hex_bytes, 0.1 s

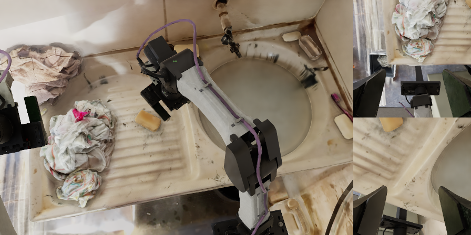R -2 806 377, -13 97 18, 75 -2 66, 78. L -333 630 220, -9 87 48, 98 -1 19, 87. Camera 946, 0 92 40, 100 0 0

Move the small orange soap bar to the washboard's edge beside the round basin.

8337C886D80F7C87B91AE800800800800800800000
